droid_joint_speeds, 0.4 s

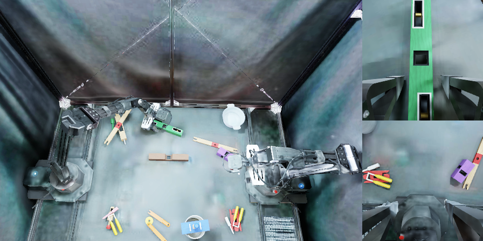R joints 2 -44 33 -2 92 1, 0 -310 250, 0 14 -99, 100 3 1, 61. L joints 47 31 3 -37 49 90, 297 63 19, -18 -47 -86, -94 35 1, 53. Camera -253 -18 1228, 43 -3 -90, 1 -100 3

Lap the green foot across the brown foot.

[0.00, 0.00, 0.00, 0.00, 0.00, 0.00, 0.01, 0.00, 0.00, 0.01, 0.00, 0.00, 0.01, 1.00]
